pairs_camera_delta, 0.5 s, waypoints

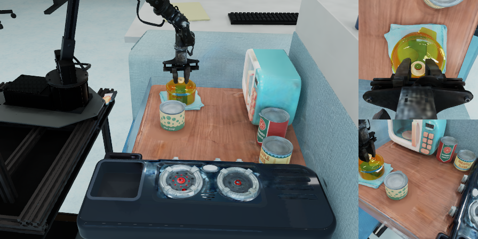R 5 -118 934, 0 82 57, -99 6 -9, 22. Camera 520, 0 -82 -58

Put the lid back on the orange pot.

position x=+0 y=+7 z=+5 rotation rx=+0.3 ry=-0.1 rz=+0.8 grip=-22
